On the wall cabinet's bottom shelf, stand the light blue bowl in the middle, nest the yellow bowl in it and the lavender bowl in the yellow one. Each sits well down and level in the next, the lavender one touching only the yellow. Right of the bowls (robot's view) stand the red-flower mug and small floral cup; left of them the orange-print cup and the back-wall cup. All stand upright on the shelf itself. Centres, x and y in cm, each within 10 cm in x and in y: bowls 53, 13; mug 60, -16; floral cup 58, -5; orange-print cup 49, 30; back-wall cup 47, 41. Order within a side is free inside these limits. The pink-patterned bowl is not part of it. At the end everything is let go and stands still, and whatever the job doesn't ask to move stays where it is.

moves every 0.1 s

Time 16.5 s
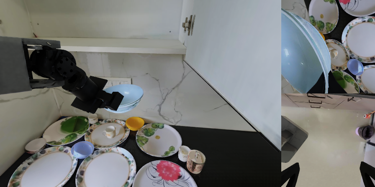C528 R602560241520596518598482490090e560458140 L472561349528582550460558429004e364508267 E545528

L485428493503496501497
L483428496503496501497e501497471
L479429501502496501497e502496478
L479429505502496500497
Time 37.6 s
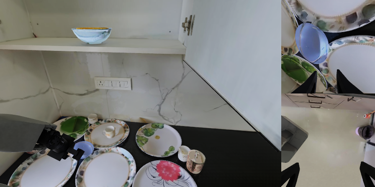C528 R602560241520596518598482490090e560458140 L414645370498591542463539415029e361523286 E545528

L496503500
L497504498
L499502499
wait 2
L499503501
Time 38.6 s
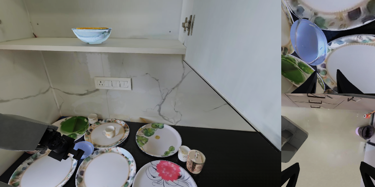C528 R602560241520596518598482490090e560458140 L412649372497591541466537414029e363523291 E545528

L501538515
L500539513
L502534510
L503522511e512507526
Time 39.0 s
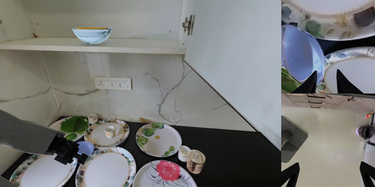C528 R602560241520596518598482490090e560458140 L412664378497592540465536414029e367530305 E545528

L502515508e512500523
L499510503499500500471e511496518
L495510498498500501471
L498506497499500501485
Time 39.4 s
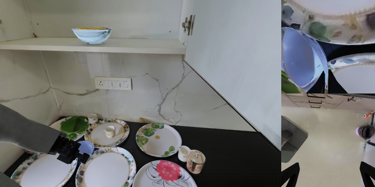C528 R602560241520596518598482490090e560458140 L412667381498591541465538414004e370530310 E545528

L499502498
L500501498
L500501498
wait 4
L499498499
L499496499499500500496
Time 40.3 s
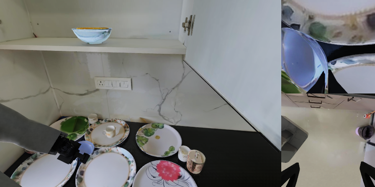C528 R602560241520596518598482490090e560458140 L412667381497591541465537414004e370529310 E545528

L499483500
L500472500e501476490
L503452502e500465480
L505439503503501499496
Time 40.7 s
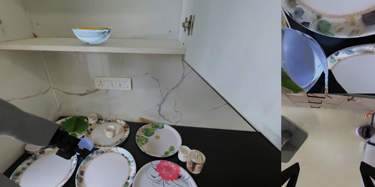C528 R602560241520596518598482490090e560458140 L414655379497593538465534413004e370521306 E545528

L510432498503500498496
L513427499504500498496
L516427496503500498496
L515428493504500498496
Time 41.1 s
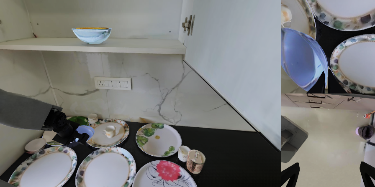C528 R602560241520596518598482490090e560458140 L420629377499592539466536413004e369507291 E545528

L514429489504500498496
L515429487503500498496e498478448
L514429487504500498496e498483447
L515429487505500497496
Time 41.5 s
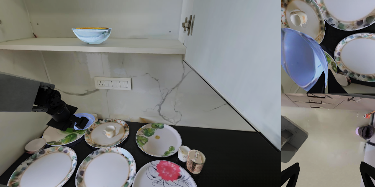C528 R602560241520596518598482490090e560458140 L426602370502592540467538414004e370498273 E545528

L514429485504500497496
L512430484504499498496
L511430485504499498496
L510431484504500498497e501500456
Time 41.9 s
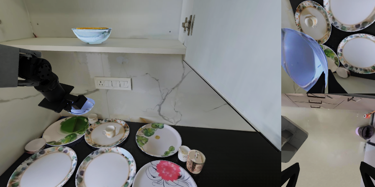C528 R602560241520596518598482490090e560458140 L432575363504591541469540414004e372493255 E545528

L510430486504500498497e500504460
L510430488505500497496
L510429491504500497497
L506428494504499497497
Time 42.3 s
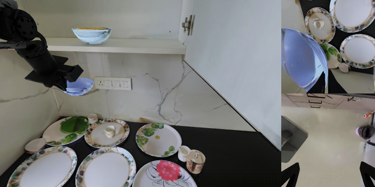C528 R602560241520596518598482490090e560458140 L438548356507590542470542415004e373492244 E545528

L506427499505499497497
L505428503505500498497e503497497
L505429512504500498497e503494510
L506430519504500496497
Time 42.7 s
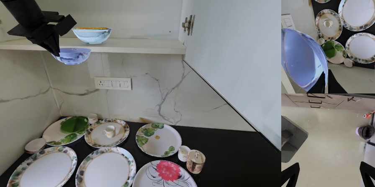C528 R602560241520596518598482490090e560458140 L440520357510588546472547416004e376489243 E545528

L506437532503500496497
L504442540503500498497
L504452551503500498497
L504462556e513484552
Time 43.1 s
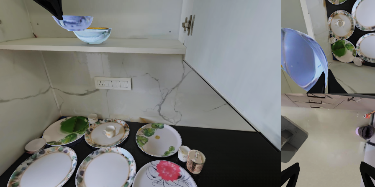C528 R602560241520596518598482490090e560458140 L442497372513586548475550417004e381481257 E545528

L505475560501501498497e512489556
L505485562
L504494561
L504500559502500500497
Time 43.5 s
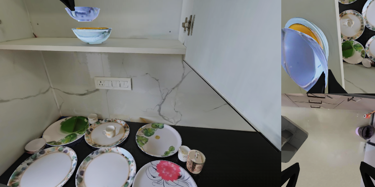C528 R602560241520596518598482490090e560458140 L443492395515586548475550417004e386478277 E545528

L505505548
L504509539
L503506524
L502501514
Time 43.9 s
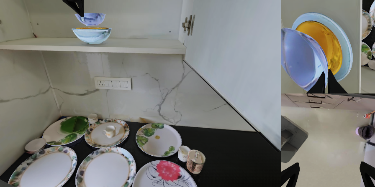C528 R602560241520596518598482490090e560458140 L444496408515587547475550417004e390478288 E545528

L501498506
L500494503
L501494502
L501494502
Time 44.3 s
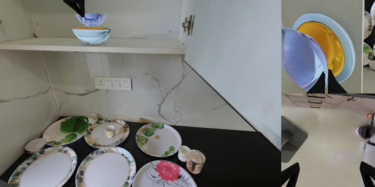C528 R602560241520596518598482490090e560458140 L444496409516586548475550417004e390478289 E545528

L500496501
L499498501
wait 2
L500503500
L499506501
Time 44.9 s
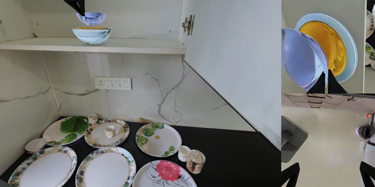C528 R602560241520596518598482490090e560458140 L444495410516586549475552418004e390478289 E545528

L499512501501500501497
L499518500501500502497
L499523499
L500523499500500501497
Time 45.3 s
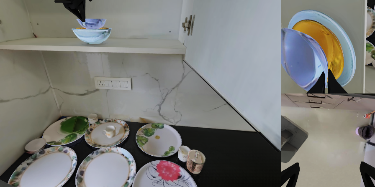C528 R602560241520596518598482490090e560458140 L443501410513585551473553419004e389479288 E545528

L501518499
L502514499
L501509500500500500514
L500506500500500500511
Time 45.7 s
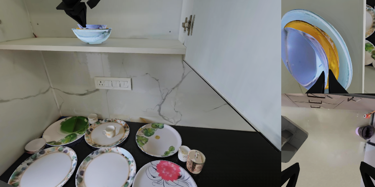C528 R602560241520596518598482490090e560458140 L443505410513585552473553420010e388480287 E545528

L500504499500500500508
L501504499
L501503499
L500503499
L500503499
L500503499
L500503499
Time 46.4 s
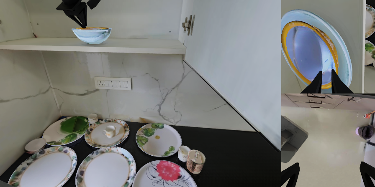C528 R602560241520596518598482490090e560458140 L444506410513585552473553420014e387480287 E545528

L500502500
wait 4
L500498498
L499495497
L497485491
L496476485
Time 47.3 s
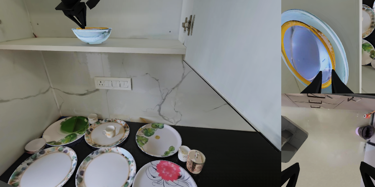C528 R602560241520596518598482490090e560458140 L443505408512586550473552419014e386480286 E545528

L503477467497502496500
L511481451493503492500
L518502443490504488540
L522519443489503486540
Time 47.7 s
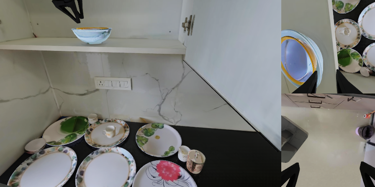C528 R602560241520596518598482490090e560458140 L448501389525588541476546415038e382483278 E545528

L525536448488504485540
L525548455488504485540e467542496
L529554464489504485531e469546505
L533558467489504484514e472547508
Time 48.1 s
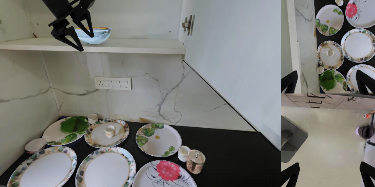C528 R602560241520596518598482490090e560458140 L458521373544586525482536408088e371496275 E545528

L534562471490505486500
L532559477492505488500
L532558483493504490500
L533559486493505491500
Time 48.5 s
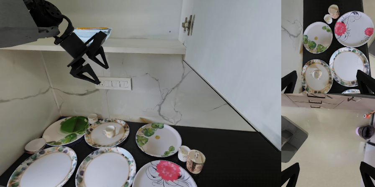C528 R602560241520596518598482490090e560458140 L470546366559580513483528406089e365511280 E545528

L534560489493505492500e495531530
L535562491493505493500e498531535
L537559495495506495500
L536559497495506496500
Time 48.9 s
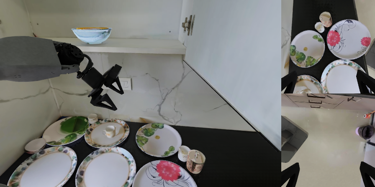C528 R602560241520596518598482490090e560458140 L483571365566575503480522405089e364521294 E545528

L535557500495505497500
L533556500495505498500
L532551503496505499500
L531548506496504499500
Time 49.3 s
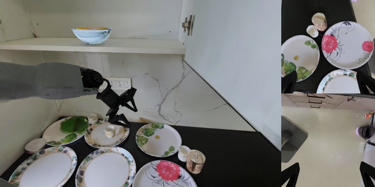C528 R602560241520596518598482490090e560458140 L494590366567574496475517405089e369529309 E545528

L530546507496504499500
L529545506496504499500
L529543508497503500500
L529541509497503500500
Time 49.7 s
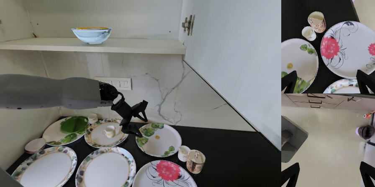C528 R602560241520596518598482490090e560458140 L506607369568573490471514406089e376541324 E545528

L530540510497503500500
L530540511496503500500
L531539511496503500500
L531538512496503500500
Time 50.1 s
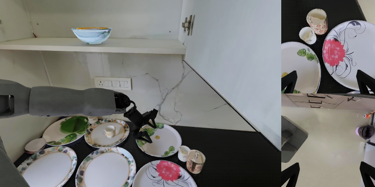C528 R602560241520596518598482490090e560458140 L518623376567572484467511406089e388557337 E545528

L531536512496503500500
L531535514497503499500
L533534515497503499500
L534534515496502499500
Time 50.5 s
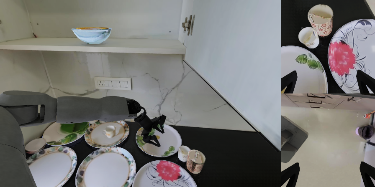C528 R602560241520596518598482490090e560458140 L530637382566572479463507407089e400572345 E545528

L536532516495502499500
L537530517496503498500
L538524519496503497500
L537522518496502497500
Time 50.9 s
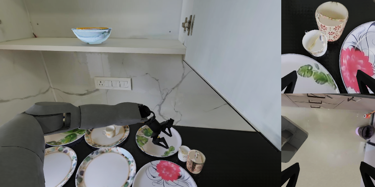C528 R602560241520596518598482490090e560458140 L541647388567569473460502408089e414584349 E545528

L531517514496502497500
L525513510497502497500
L517508506
L509505504
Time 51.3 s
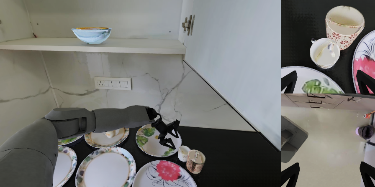C528 R602560241520596518598482490090e560458140 L552653392569566468458499409089e426592352 E545528

L503501502
hold
hold
L498500502
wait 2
L502502499
L506504497500499499500
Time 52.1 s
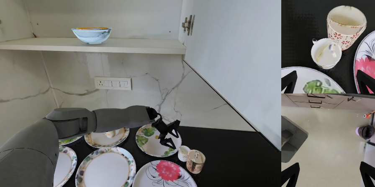C528 R602560241520596518598482490090e560458140 L553654393569566469459500409089e427593352 E545528

L513514494500498499500
L518522491499498499500
L523532486
L524536484
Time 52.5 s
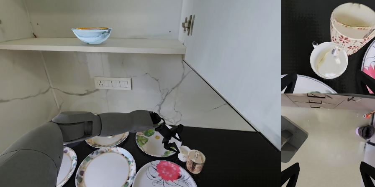C528 R602560241520596518598482490090e560458140 L559662391570565470461500408089e432597351 E545528

L520529487
L516520490
L509511496500499499460
L504506500500499500460
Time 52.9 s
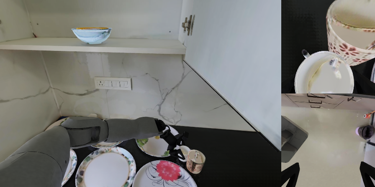C528 R602560241520596518598482490090e560458140 L565669387570564469460500408069e438602351 E545528

L500503500500499500460
L500502500500499500460
L499502500500500500460
L500502500500500500460
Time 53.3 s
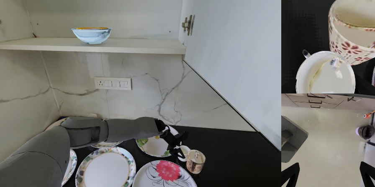C528 R602560241520596518598482490090e560458140 L565669388570564470460500408064e437601351 E545528

hold
L499502500
L499502500
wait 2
L499497500
L499494500
L500480499
L500466499
L498445497
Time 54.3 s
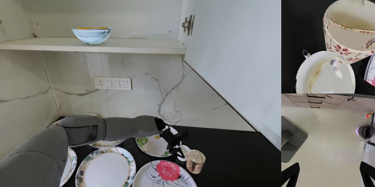C528 R602560241520596518598482490090e560458140 L564667386569566470461499408064e436600351 E545528

L496428497
L488422490501499498490
L482425486
L475431480500499499490
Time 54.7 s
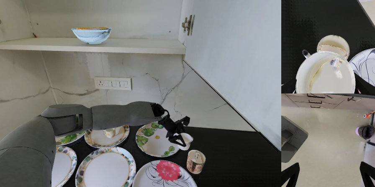C528 R602560241520596518598482490090e560458140 L559636381570565470462499408064e422587352 E545528

L472434478500498499490
L469435476
L468436476501498500490
L467438478
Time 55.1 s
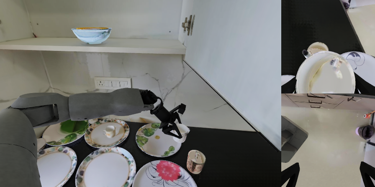C528 R602560241520596518598482490090e560458140 L549615372571565472464498407064e409575349 E545528

L467440477501498499490
L467443478501497499490
L466445479501497500490
L465445481502497500490
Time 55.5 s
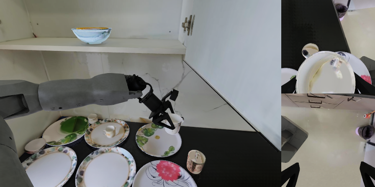C528 R602560241520596518598482490090e560458140 L534591362572565475468498405064e393559341 E545528

L466444482502497499490
L465443484501496499490
L464442486501496500490
L462440488501496500490
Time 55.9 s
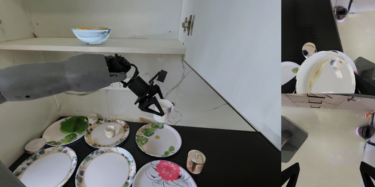C528 R602560241520596518598482490090e560458140 L521570356573565479473499404064e380545329 E545528

L462437489501496499490
L462436494501496499490
L462435498502496499490
L464435504501496499490e485474469
